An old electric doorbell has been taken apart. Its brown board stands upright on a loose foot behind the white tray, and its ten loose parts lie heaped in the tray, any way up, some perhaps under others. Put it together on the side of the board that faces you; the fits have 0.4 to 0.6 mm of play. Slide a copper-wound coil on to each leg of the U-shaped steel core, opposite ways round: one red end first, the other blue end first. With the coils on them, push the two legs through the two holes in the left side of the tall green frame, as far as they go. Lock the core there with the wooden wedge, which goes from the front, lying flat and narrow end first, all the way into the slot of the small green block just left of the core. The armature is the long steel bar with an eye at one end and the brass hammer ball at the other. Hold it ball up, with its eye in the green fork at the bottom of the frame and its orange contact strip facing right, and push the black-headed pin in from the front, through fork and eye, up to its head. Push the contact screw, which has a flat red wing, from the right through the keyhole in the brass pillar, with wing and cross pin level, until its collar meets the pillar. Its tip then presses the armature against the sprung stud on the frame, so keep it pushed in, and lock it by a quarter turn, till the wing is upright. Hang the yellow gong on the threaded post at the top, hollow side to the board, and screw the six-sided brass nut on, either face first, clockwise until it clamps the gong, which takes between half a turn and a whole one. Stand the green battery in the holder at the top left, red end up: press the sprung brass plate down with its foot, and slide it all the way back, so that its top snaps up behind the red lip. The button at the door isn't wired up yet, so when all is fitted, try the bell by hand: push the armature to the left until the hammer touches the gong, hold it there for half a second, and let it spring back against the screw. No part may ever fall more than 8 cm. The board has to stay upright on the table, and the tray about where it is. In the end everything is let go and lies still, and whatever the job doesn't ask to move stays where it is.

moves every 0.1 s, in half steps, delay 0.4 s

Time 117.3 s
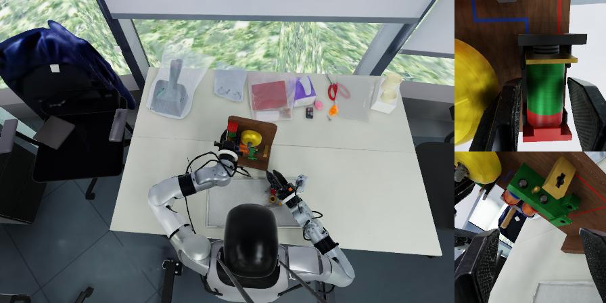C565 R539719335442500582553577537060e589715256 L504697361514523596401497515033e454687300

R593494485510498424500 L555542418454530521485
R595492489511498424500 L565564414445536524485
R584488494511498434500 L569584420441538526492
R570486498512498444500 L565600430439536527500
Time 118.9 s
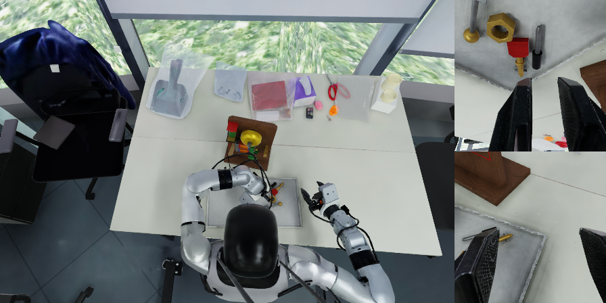C565 R572723325463546581591501541060e596686243 L537742326531592524432504573019e480689310

hold
hold
hold
hold
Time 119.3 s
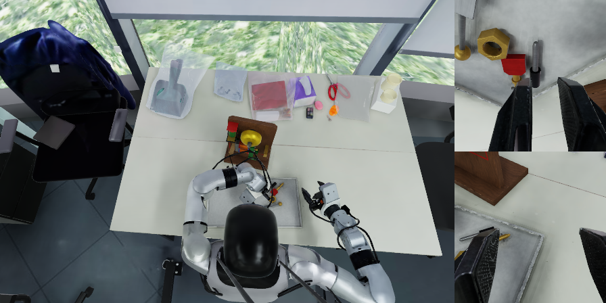C565 R573723325464546581591500541060e596686243 L537746328528594519433505574019e484690310

L506518501502498498500
L512536502503496495500
L515544508503496495500
L512542512504496497500
L510536513
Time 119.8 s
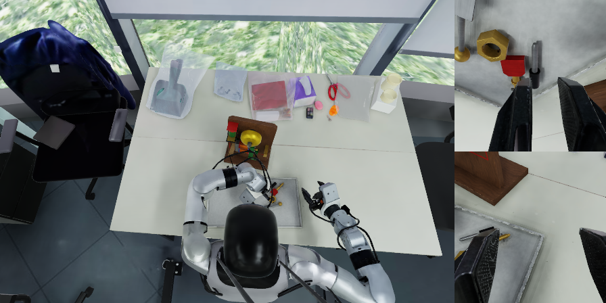C565 R573723325464546581591500541060e596686243 L537747327528594519433505574019e484691310

L506532511
L503520510
L499510506
L494510503503500504481
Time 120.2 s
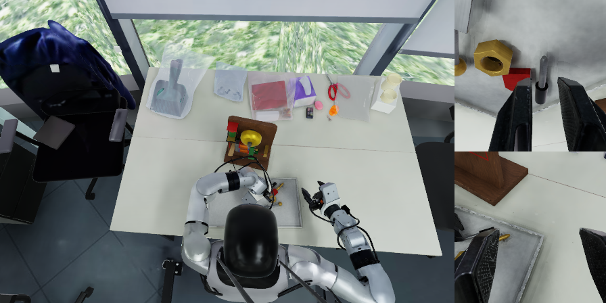C565 R572723325464546581591500541060e596686243 L540754328530593520432506573019e486695309

L494510501501500504481
L496506501500500502493
L496506499500498502495
L496506499500500502495
